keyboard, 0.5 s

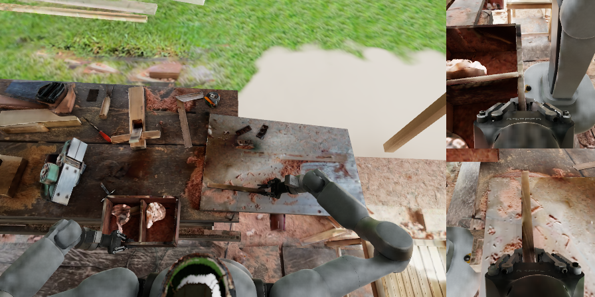R 193 1266 387, -65 75 11, 11 -5 99, 22. L -344 1241 142, 63 78 -1, -3 1 -100, 12. Camera 1321, 2 90 43, 100 -2 0

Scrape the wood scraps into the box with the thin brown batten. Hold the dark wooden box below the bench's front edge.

R> d2 f12 w2 x22 L> d11 f12 w109 x12
